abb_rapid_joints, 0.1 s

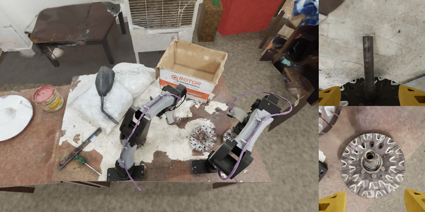R joints -48 70 69 -83 -3 -90, 140 -374 192, 11 -4 -99, 66 -74 10, 56. L joints -43 116 95 -70 -20 109, 317 8 105, 22 25 -94, -47 87 12, 55. Camera -146 46 976, 49 -3 -87, -8 -100 -2
T_ROB_R: MoveAbsJ [-48.1,69.9,68.7,-82.7,-3.3,-90.1], vmax, fine, tool0;
T_ROB_R: g_MoveTo 55.8;
T_ROB_L: MoveAbsJ [-43.4,115.7,94.9,-69.8,-19.6,109.3], vmax, fine, tool0;
T_ROB_L: g_MoveTo 54.6;

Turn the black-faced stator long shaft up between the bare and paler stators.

T_ROB_R: g_MoveTo 55.5;
T_ROB_L: MoveAbsJ [-40.9,115.9,87.7,-59.2,-19.4,111.9], vmax, fine, tool0;
T_ROB_L: g_MoveTo 55.6;
